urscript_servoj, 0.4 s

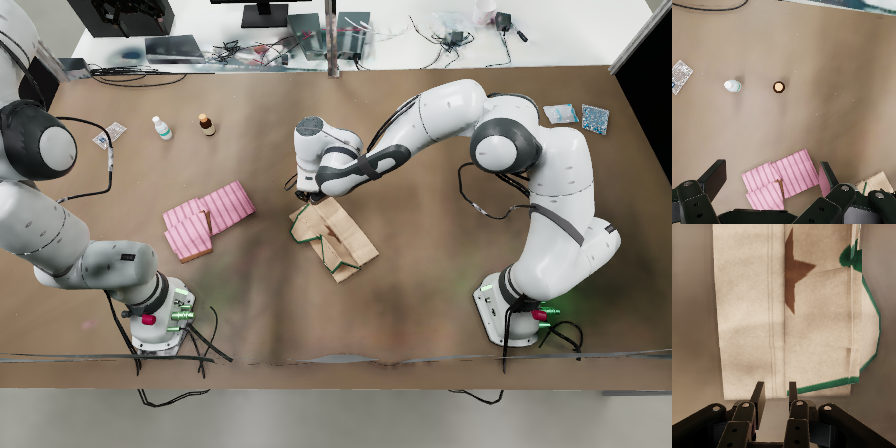R joints 32 41 33 -99 -26 133 -141, 321 60 69, -2 4 -100, -58 81 5, 25. L joints 0 2 -6 -83 -1 89 -13, 574 470 500, 6 -3 -100, 11 -99 4, 88. Camera -267 -25 1099, 43 1 -90, -1 -100 -2
servoj([0.5537, 0.7129, 0.5795, -1.7333, -0.4492, 2.3138, -2.4572]) # right
rq_move(183) # right
servoj([-0.0065, 0.0382, -0.0965, -1.4542, -0.0249, 1.5537, -0.2184]) # left
rq_move(0) # left

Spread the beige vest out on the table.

servoj([0.4619, 0.7686, 0.6251, -1.8038, -0.4276, 2.4590, -2.5189]) # right
rq_move(184) # right
